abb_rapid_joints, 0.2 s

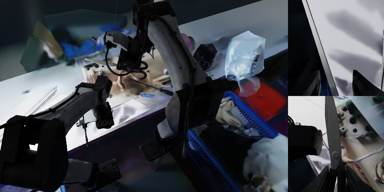R joints -7 78 87 -82 -35 -61, 269 -96 281, 32 55 -78, 86 -51 -1, 24. L joints -35 85 49 -54 0 -116, 186 30 51, 0 0 -100, 99 -16 0, 44. Camera -126 2 703, 47 -24 -85, -44 -90 0
T_ROB_R: MoveAbsJ [-7.1,77.6,87.1,-82.0,-35.5,-61.0], vmax, fine, tool0;
T_ROB_R: g_MoveTo 23.5;
T_ROB_L: MoveAbsJ [-34.8,84.5,48.6,-54.3,0.2,-115.6], vmax, fine, tool0;
T_ROB_L: g_MoveTo 44.3;

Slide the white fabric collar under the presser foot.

T_ROB_R: MoveAbsJ [-7.1,77.6,86.7,-81.9,-36.0,-60.7], vmax, fine, tool0;
T_ROB_R: g_MoveTo 0.0;
T_ROB_L: MoveAbsJ [-34.9,84.8,48.8,-55.1,0.2,-115.3], vmax, fine, tool0;
T_ROB_L: g_MoveTo 43.8;
